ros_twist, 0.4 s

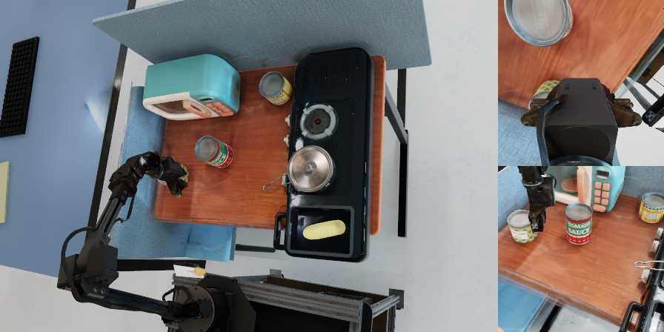R 282 104 87, -2 0 -100, -87 -49 2, 25. Camera 160 -499 892, 17 46 -87, 11 -89 -45

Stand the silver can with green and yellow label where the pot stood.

twist: {linear: {x: -0.007, y: 0.073, z: -0.021}, angular: {x: 0.01, y: 0.01, z: 0.01}}
gripper: {position: 0.026}
